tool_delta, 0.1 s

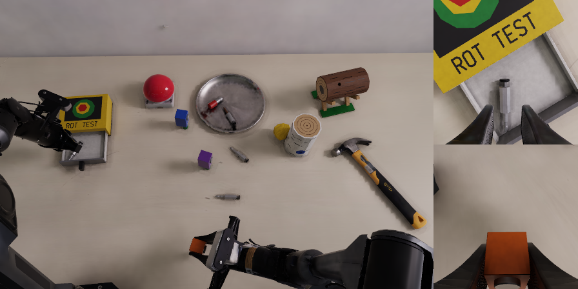R -46 801 121, -83 50 25, 30 3 95, 28. L -388 796 387, 13 96 23, 89 -1 -46, 23. Camera 876, 0 90 43, 100 0 0

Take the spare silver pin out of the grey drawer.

R480503500500499496489 L497498501501499499499
